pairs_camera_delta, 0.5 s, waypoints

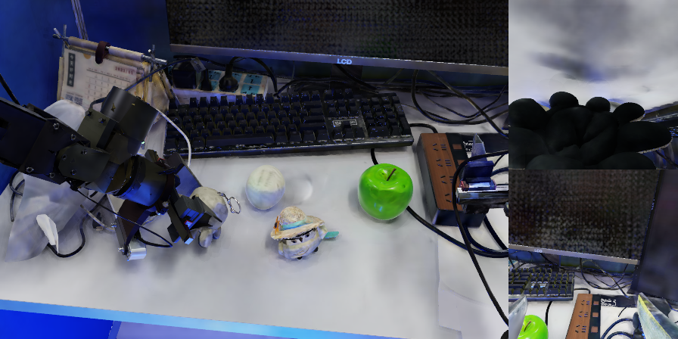R 297 -31 567, 2 -73 69, 99 -6 -10, 88. L -64 53 704, 64 34 69, -39 -64 67, 48. Camera 565, 0 -75 -66

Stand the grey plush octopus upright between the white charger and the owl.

R: position x=+0 y=+0 z=+0 | L: position x=-1 y=+9 z=+10 rotation rx=-4.9 ry=-3.3 rz=-5.8 grip=-6
